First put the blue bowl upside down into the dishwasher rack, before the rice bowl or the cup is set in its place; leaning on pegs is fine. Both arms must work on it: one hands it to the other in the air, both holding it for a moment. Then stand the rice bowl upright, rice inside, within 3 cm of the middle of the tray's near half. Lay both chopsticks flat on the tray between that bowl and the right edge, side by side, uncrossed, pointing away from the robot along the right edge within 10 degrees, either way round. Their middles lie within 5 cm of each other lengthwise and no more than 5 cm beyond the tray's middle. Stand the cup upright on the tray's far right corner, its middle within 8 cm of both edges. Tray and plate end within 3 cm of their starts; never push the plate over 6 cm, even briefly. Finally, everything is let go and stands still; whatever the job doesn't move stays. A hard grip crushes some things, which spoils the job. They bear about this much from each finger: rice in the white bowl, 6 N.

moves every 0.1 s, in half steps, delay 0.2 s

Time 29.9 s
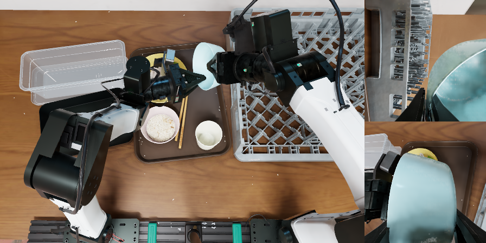C572 R521642334452573548587537532050 L514659335594515531513401507004

R504498501500500500460 L497488504
R504498501 L499488504
R504498501 L499488504
R504498501 L499488504
R504498501 L499488504
R504500501 L499488504
R504498501 L499490504
L499490504
L499490504
L499490504502498498540
L499490504502498498540
L499494504502498498526
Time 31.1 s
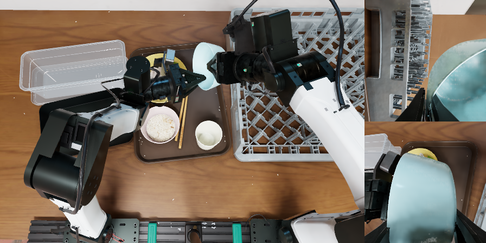C572 R521642334452573548587537532050 L514658335594515531513401507012

L499504504
L499508504
L497510504
L497510504
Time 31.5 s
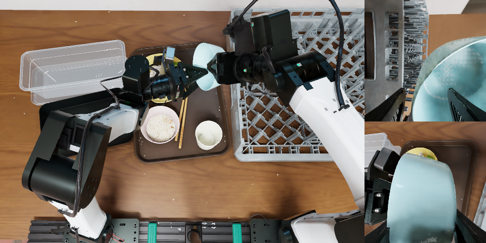C572 R521642334452574548588536532050 L515656335594513532512401504045

L499510504
L471502494
L444496484
L422492474
R521500486504496489490 L429504457500504512500
R542504474509494477490 L439506449508510522500
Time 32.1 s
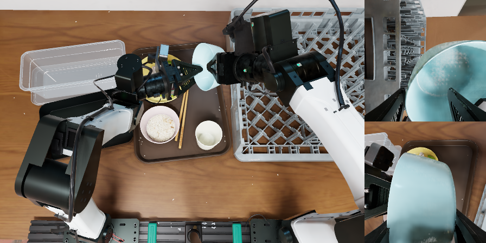C572 R520642333451574547587537532050 L509653335593512534511401503045

R554502466517490467490 L461508441523516529500
R557492463522488462490 L476514440532520533500
R554488464525486458490 L490522441537522536540
R554492466523484456490 L497522444541520539540
